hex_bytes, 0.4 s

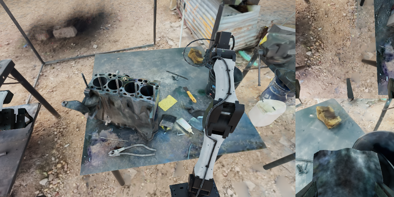R 351 500 687, 29 59 75, 93 2 -37, 59. L -486 491 298, -6 87 49, 99 -1 14, 98. Camera 799, 0 77 64, 100 0 0

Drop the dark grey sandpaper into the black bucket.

8F6BBCA7776696B8526FF800800800800800800000
